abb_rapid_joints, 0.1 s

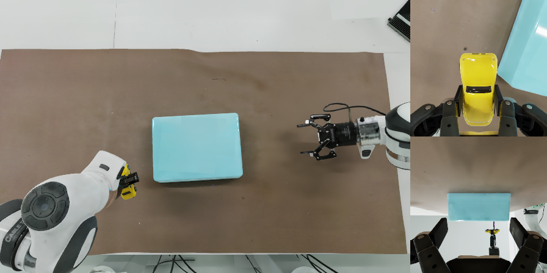R joints -19 20 5 -112 55 99 45, 559 -322 106, -6 86 -50, -100 -7 0, 88. L joints -12 -21 -13 -139 -4 122 -39, 415 243 173, 5 0 -100, 34 -94 2, 44. Camera 454 4 867, 15 -1 -99, 1 -100 1
T_ROB_R: MoveAbsJ [-19.0,20.5,4.5,-112.1,55.2,99.3,45.2], vmax, fine, tool0;
T_ROB_R: g_MoveTo 88.0;
T_ROB_L: MoveAbsJ [-12.2,-21.4,-12.9,-139.0,-4.5,122.0,-38.6], vmax, fine, tool0;
T_ROB_L: g_MoveTo 43.8;

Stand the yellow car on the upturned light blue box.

T_ROB_L: MoveAbsJ [-9.5,-9.3,-19.3,-127.3,-3.4,119.7,-68.8], vmax, fine, tool0;
T_ROB_L: g_MoveTo 4.3;
